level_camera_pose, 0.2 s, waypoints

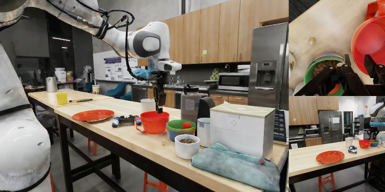R 55 172 711, -1 99 11, -14 -11 98, 31. Camera 294, -1 15 99, 100 4 0
R514543428499599511486489598031

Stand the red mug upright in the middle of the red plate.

R512549428499599510484490598031
